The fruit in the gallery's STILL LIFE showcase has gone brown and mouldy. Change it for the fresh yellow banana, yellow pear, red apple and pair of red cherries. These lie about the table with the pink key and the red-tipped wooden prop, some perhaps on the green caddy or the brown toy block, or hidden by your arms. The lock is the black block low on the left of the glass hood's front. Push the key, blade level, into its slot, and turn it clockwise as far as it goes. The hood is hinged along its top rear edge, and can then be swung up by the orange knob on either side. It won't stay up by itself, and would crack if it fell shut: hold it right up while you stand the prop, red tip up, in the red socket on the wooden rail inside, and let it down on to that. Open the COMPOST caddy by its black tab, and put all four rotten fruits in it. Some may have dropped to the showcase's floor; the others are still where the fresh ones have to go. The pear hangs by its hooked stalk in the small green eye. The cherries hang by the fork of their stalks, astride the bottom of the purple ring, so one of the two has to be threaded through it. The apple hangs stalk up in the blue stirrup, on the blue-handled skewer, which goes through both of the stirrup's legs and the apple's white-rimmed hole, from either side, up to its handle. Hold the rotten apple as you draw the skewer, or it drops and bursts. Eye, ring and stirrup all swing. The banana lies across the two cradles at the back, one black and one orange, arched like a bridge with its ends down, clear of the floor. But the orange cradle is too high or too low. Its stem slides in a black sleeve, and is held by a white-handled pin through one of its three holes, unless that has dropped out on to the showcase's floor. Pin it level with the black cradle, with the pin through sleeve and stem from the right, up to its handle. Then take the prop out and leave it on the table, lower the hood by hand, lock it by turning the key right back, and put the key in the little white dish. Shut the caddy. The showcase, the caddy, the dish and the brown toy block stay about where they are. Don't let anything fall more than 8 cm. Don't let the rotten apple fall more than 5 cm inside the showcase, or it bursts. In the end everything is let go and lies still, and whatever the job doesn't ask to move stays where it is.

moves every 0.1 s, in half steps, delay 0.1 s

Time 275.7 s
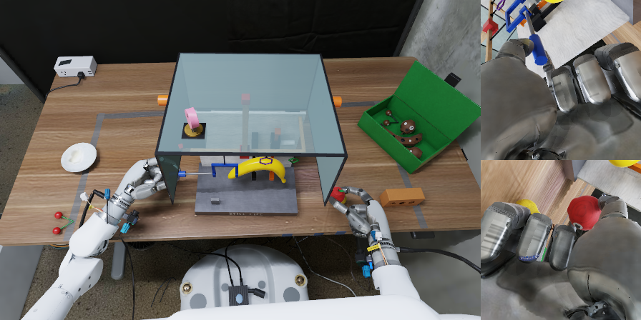C560 R561688331424536555435458437043e606633195 L459674343600505499501510600011e405650236

R450500494502496502490
R438500492502494500490
R425502489502492502490
R450498494
R450498494502496502490
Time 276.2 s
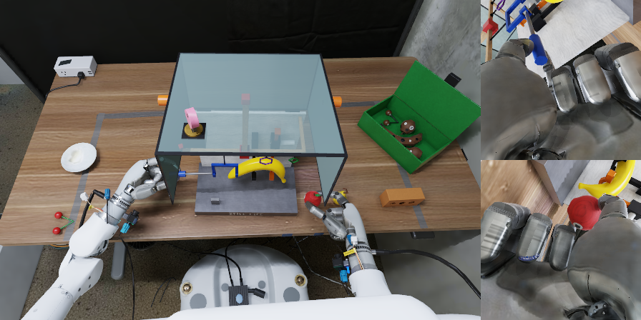C560 R545689329421535550439458433043e604637197 L459674343600505499501510600011e405650236

R438500492502494502490e497516514
R427500489502492504490e495520518
R450500492502494500490
R450500494500494500490
R438500496500492502490
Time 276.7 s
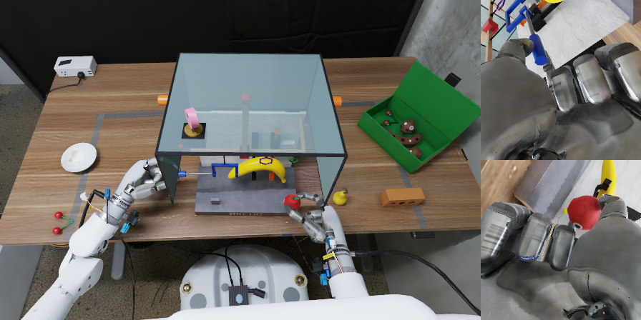C560 R533689326418534547442458430043e602640199 L459674343600505499501510600011e405650236

R424496495502490504490
R450496498502494502490
R450496500500494500490
R438494504500492500490
R423488505502490504490
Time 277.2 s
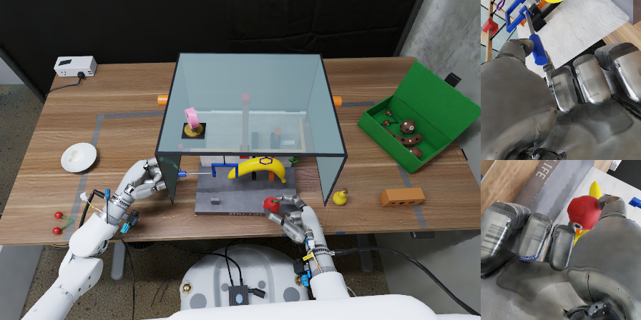C560 R519690325415534541447458426043e599645202 L459674343600505499501510600011e405650236

R447488506502494502490
R453490517502492502490
R442490528502490502490
R437486536502490502490
R454486527502492502490
